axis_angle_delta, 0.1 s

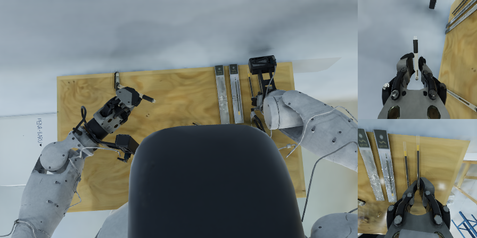R 374 -244 12, 36 3 -93, 9 -100 0, 3. L 369 108 150, 61 -79 5, -26 -26 -93, 10. Camera 132 13 1259, 15 -1 -99, -7 -100 0

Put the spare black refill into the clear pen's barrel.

right position: -0.1 0.0 0.7; rotation: -0.41 0.85 0.33 0.2; gripper: 0.0
left position: 0.0 0.0 0.0; rotation: -0.24 -0.16 -0.96 0.1; gripper: 0.0
